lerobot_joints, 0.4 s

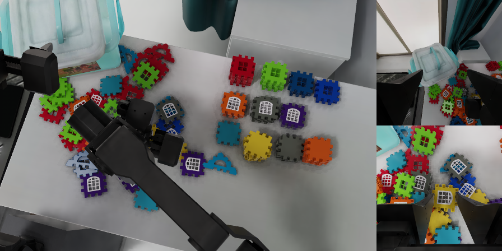R joints 61 144 130 -62 22 62, 313 133 34, 43 1 -90, -5 -100 -3, 39. L joints 1 70 75 -43 0 1, 357 318 282, 78 2 -62, 1 -100 -1, 86. Camera 163 -7 785, 25 6 -97, 25 -97 0
{"right_j1.pos": 61.3, "right_j2.pos": 144.0, "right_j3.pos": 129.6, "right_j4.pos": -62.2, "right_j5.pos": 21.9, "right_j6.pos": 61.9, "right_grip.pos": 45, "left_j1.pos": 0.9, "left_j2.pos": 70.0, "left_j3.pos": 74.6, "left_j4.pos": -43.1, "left_j5.pos": -0.2, "left_j6.pos": 0.7, "left_grip.pos": 100}

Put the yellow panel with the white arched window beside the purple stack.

{"right_j1.pos": 62.6, "right_j2.pos": 141.6, "right_j3.pos": 130.6, "right_j4.pos": -66.0, "right_j5.pos": 22.2, "right_j6.pos": 63.5, "right_grip.pos": 0, "left_j1.pos": 0.9, "left_j2.pos": 70.0, "left_j3.pos": 74.6, "left_j4.pos": -43.1, "left_j5.pos": -0.2, "left_j6.pos": 0.7, "left_grip.pos": 100}
